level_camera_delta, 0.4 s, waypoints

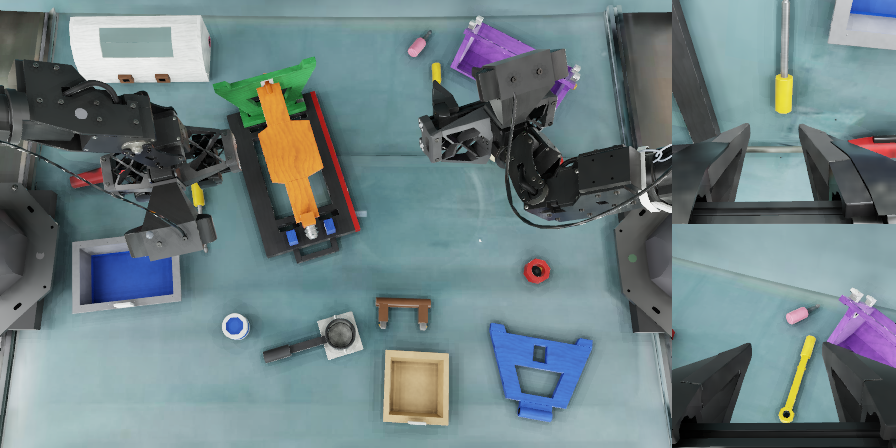R 151 646 352, -29 43 85, 95 1 32, 47. L -185 714 248, 1 100 6, -98 2 -22, 33. Camera 783, 0 97 26, 100 0 0

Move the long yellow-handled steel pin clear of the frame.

R501501500501501500501 L495526497500501503499
